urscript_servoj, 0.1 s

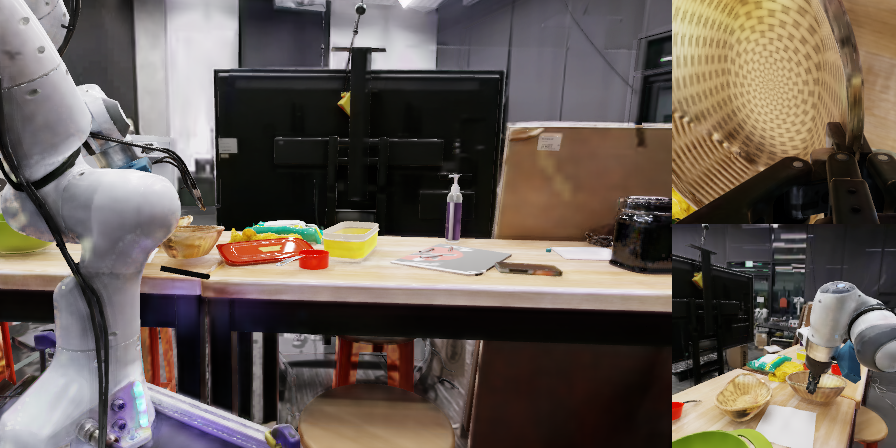R joints 14 -34 35 -157 -9 135 15, 321 229 63, 37 -23 -90, -49 78 -40, 4. Camera -390 -577 229, 89 43 -14, 44 -90 2
servoj([0.2381, -0.5970, 0.6025, -2.7402, -0.1518, 2.3528, 0.2699])
rq_move(243)

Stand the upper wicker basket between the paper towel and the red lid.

servoj([0.2204, -0.5763, 0.6429, -2.7463, -0.1731, 2.4005, 0.3153])
rq_move(255)
